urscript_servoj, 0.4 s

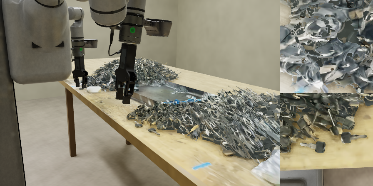R joints 12 69 -80 -127 -91 -123 227, 138 -329 118, -14 0 -99, -2 -100 0, 39. L joints -12 -80 107 125 123 103 -256, 195 282 24, 1 0 -100, 40 -91 0, 39. Camera -143 -946 298, 46 85 -25, 88 -47 0
servoj([0.2112, 1.2020, -1.3971, -2.2216, -1.5962, -2.1494, 3.9587]) # right
rq_move(103) # right
servoj([-0.2162, -1.4019, 1.8676, 2.1854, 2.1412, 1.8013, -4.4698]) # left
rq_move(104) # left

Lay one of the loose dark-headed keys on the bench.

rq_move(108) # right
servoj([-0.2032, -1.4132, 1.8872, 2.1719, 2.1674, 1.7807, -4.4565]) # left
rq_move(108) # left
